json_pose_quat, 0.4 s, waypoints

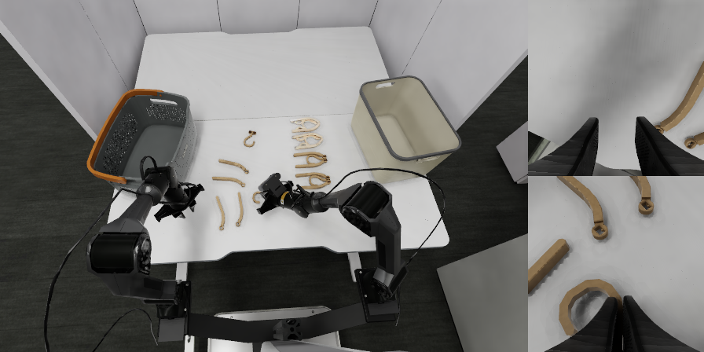R 334 16 31, 51 52 -68, 66 -74 -7, 6. L 250 272 111, -3 -7 -100, 57 -82 4, 28. Camera -117 46 993, 48 -3 -88, -6 -100 0
{"right": {"position": [0.334, 0.016, 0.031], "rotation": [0.173, -0.862, -0.313, -0.358], "gripper": 0.006}, "left": {"position": [0.250, 0.272, 0.111], "rotation": [0.028, 0.953, 0.300, -0.026], "gripper": 0.028}}

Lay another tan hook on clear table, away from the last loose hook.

{"right": {"position": [0.335, 0.018, 0.018], "rotation": [0.181, -0.856, -0.312, -0.369], "gripper": 0.000}, "left": {"rotation": [0.028, 0.953, 0.299, -0.026]}}
